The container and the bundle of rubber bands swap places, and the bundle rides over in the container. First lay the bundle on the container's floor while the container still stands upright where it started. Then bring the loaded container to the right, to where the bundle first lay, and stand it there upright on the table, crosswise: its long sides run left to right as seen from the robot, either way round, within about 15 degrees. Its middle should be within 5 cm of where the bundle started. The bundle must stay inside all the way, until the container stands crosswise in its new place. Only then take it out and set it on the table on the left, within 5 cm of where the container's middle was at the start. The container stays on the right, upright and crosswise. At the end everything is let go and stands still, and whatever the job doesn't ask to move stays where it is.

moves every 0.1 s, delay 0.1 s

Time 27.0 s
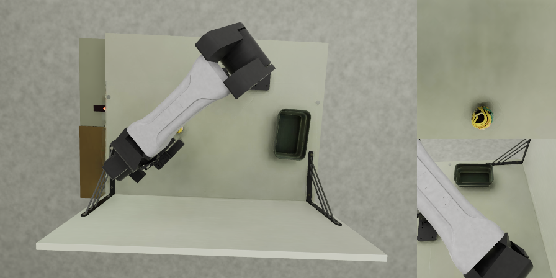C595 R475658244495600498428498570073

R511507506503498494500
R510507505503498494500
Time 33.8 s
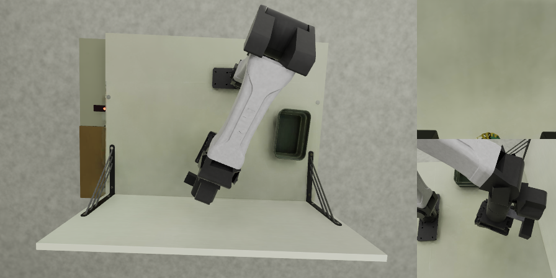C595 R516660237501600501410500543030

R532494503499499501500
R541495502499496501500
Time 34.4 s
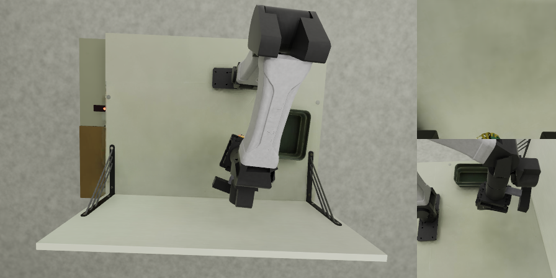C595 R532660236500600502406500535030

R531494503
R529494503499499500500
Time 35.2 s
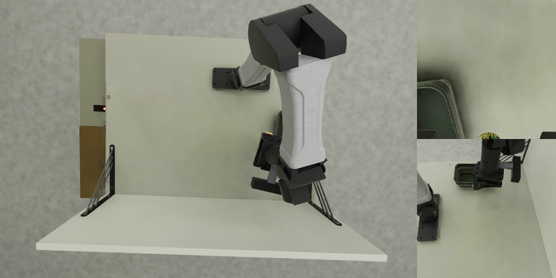C595 R554660238499600503402498522030

R532494497
R525494496498500500500
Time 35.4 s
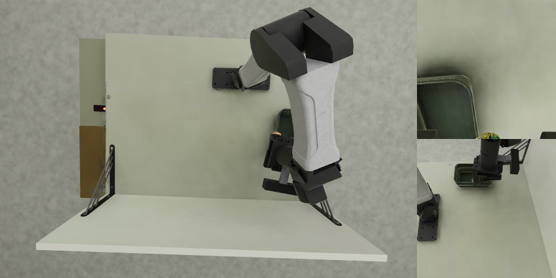C595 R561660238499600503401498517030

R522494496498501500500
R522493495498500499500
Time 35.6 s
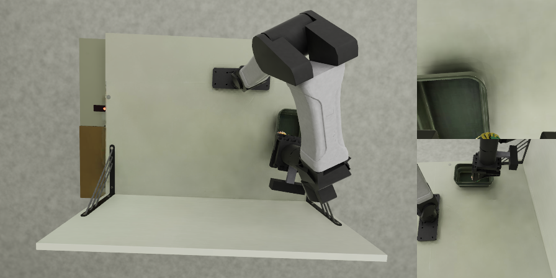C595 R564661238498600503401498517030

R521493497498499499500
R517493497498499499500
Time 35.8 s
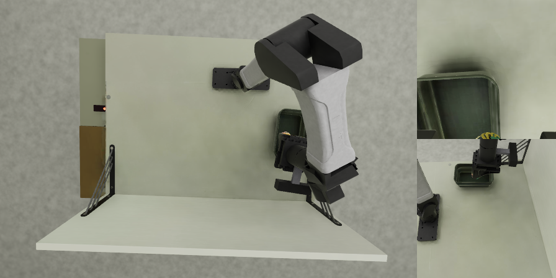C595 R567661238498600503401498515030

R512494496
R511494496
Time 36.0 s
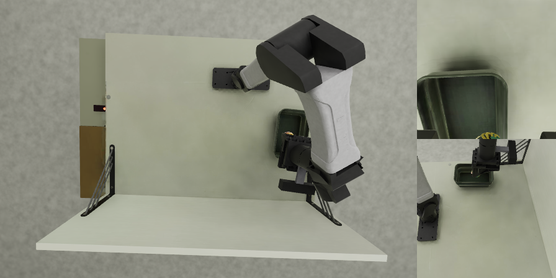C595 R569660238498600503401498514030

R511494496
R513493497498500499500
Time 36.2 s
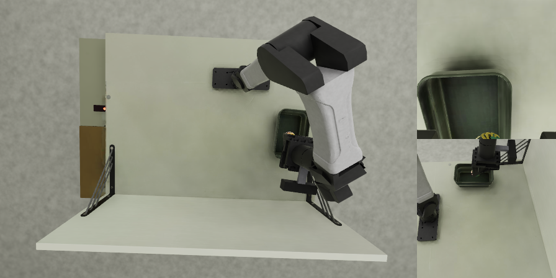C595 R570661238498600503401498514030

R514493497
R513493497498499499500
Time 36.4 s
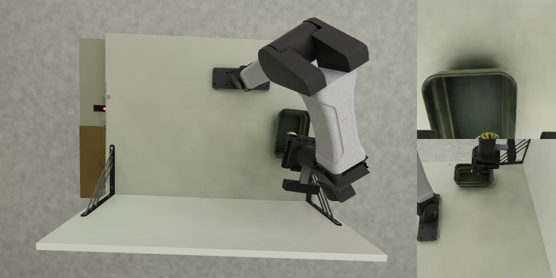C595 R572661238498600503401498513030

R509494496
R506494496
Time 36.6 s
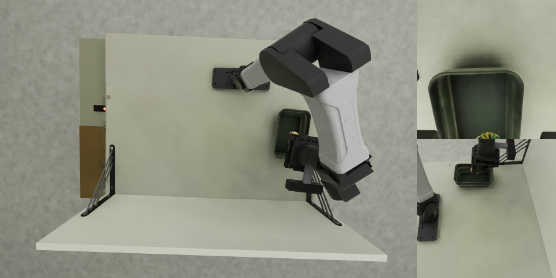C595 R573661238498600503401498512030

R504494496
R504493496
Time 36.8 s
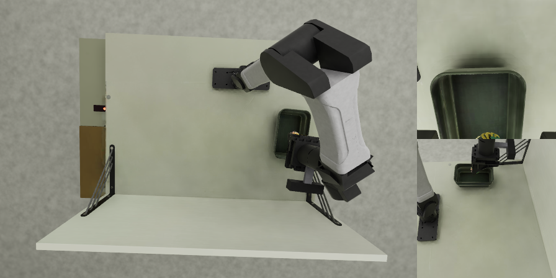C595 R574661238498600503401498512030

R504493496
R503494497
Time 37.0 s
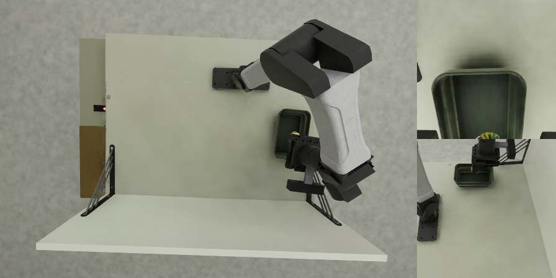C595 R574660238499600502401498512030

R501497500
R499499501
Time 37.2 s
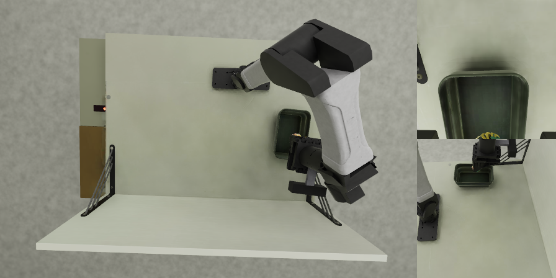C595 R575659237499600501401499513030

R499499501
hold
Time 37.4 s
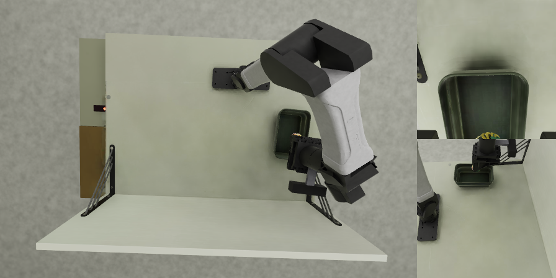C595 R575659237499600501401499513030

hold
hold
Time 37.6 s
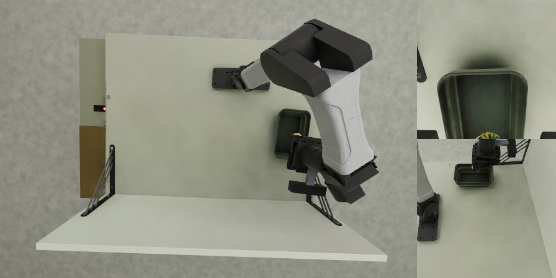C595 R575659237499600501401499513030

hold
R503514503
R506529506
R505531507
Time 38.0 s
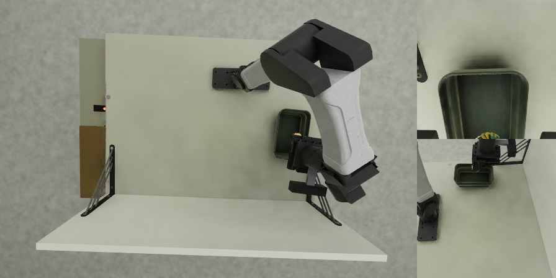C595 R575660238499600501401499513030

R502537505
R502537499
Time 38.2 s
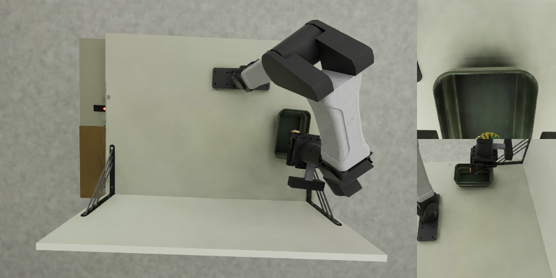C595 R576665240498600502401498512030

R502534497
R502529497
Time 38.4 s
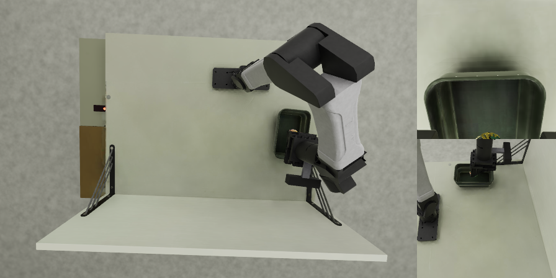C595 R576670240498600503401497512030

R502520496
R502514497
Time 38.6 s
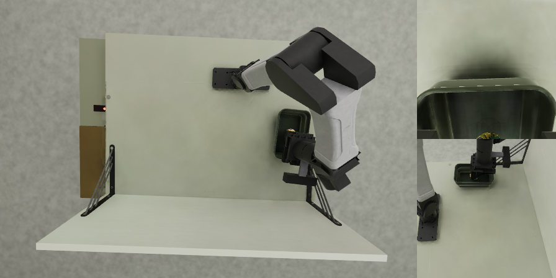C595 R576673240498600503401498512030

R500510499498500499521
R498509501499500500521
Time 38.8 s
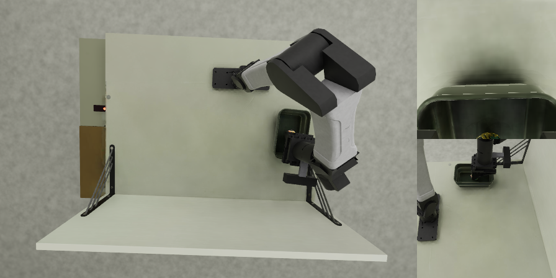C595 R577674239499600501401499513032

R498508503500500500515
R498507503
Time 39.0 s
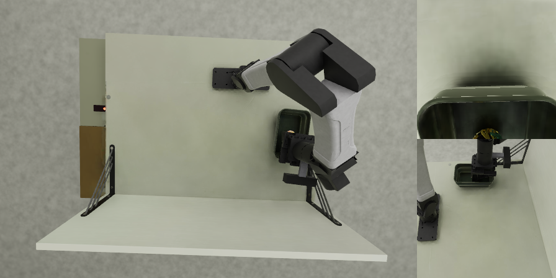C595 R577675239499600501401499513052

R497506503
R497506504
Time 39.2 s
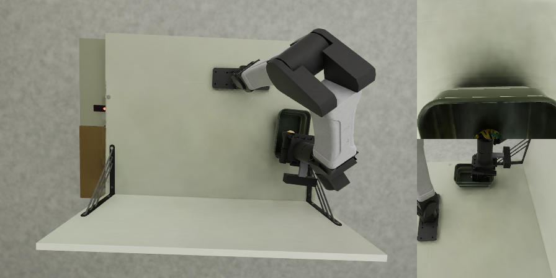C595 R577675238500600500401500513051

R497505503
R499486501
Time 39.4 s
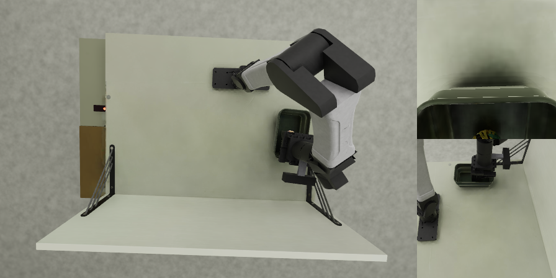C595 R576676239499600501401499513051

R500468499
R490454500499499495495
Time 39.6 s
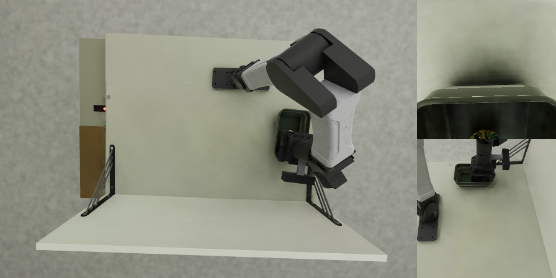C595 R576675240498600502401498513051

R481445499497498488495
R474457502498498487490
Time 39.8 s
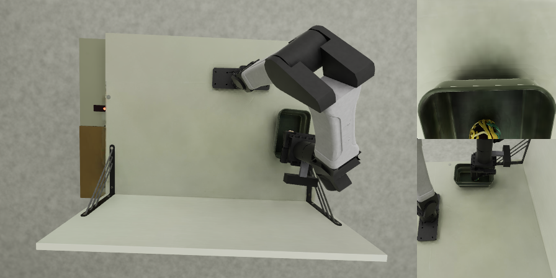C595 R575670239501600500401501513045

R473474505500497490490
R479491510502494493490
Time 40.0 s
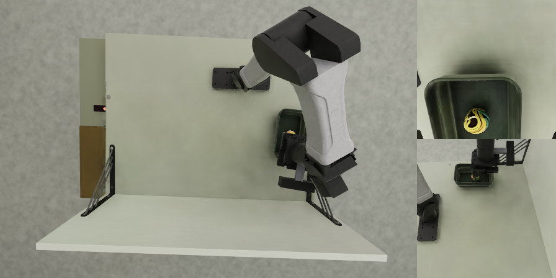C595 R571662237508600496402508515036

R483499513504494495500
R487497510502494494500
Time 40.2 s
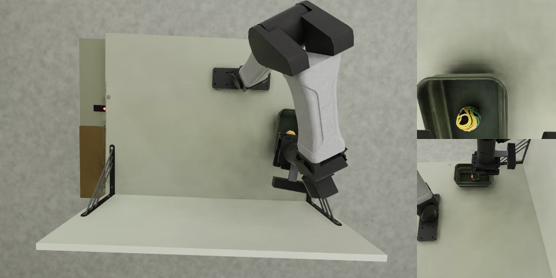C595 R567662239510599498402510514033

R492494505500495495500
R493493504499496495500
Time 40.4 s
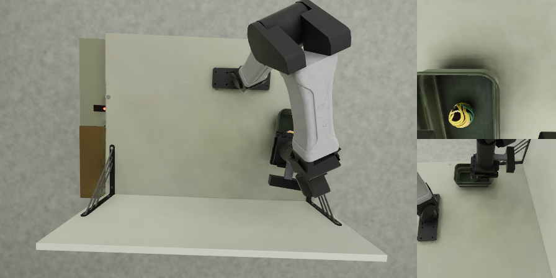C595 R565663240511599499402511513031

R494494504499496495500
R492495504500497495500
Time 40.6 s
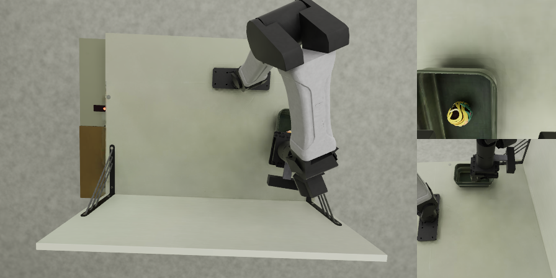C595 R565663240513599499402513512031

R491495503499497495500
R494495503499497495500
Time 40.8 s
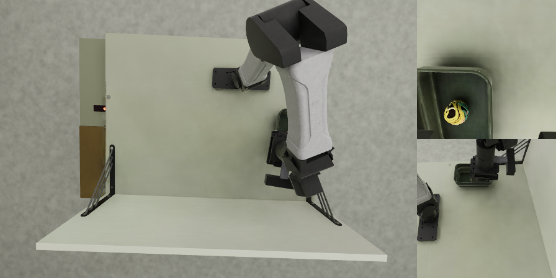C595 R563663240514599499402514512031

R497494503499497496500
R500494502499497497500
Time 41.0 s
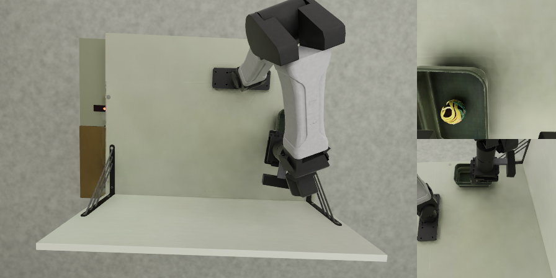C595 R562663240515599500402515512031

R500495502499498497500
R500495501499498497500
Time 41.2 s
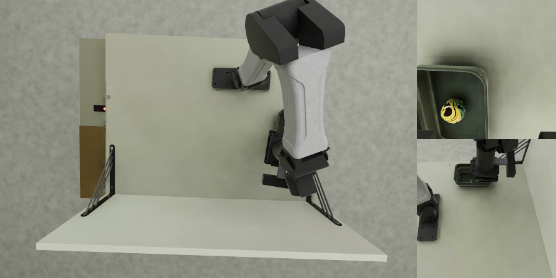C595 R562663241516599500402516511031

R500495501499498497500
R500495501
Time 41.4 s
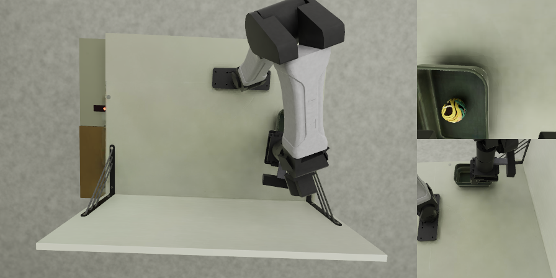C595 R562662241517599499402517511031

R500497502
R500498502
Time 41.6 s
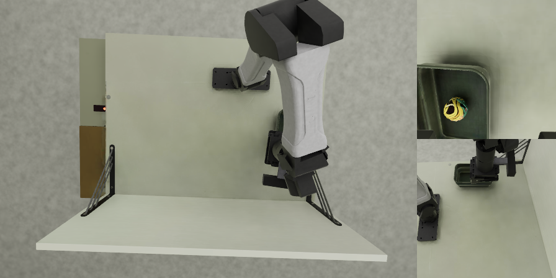C595 R562662240518598499402518509031

hold
hold
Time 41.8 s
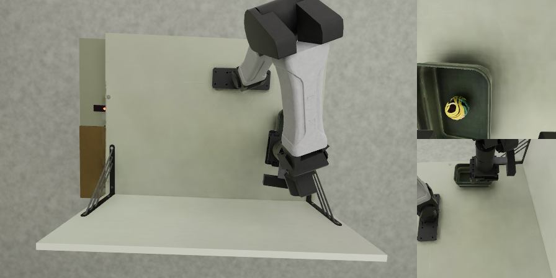C595 R562661241519598498402519509031

hold
hold
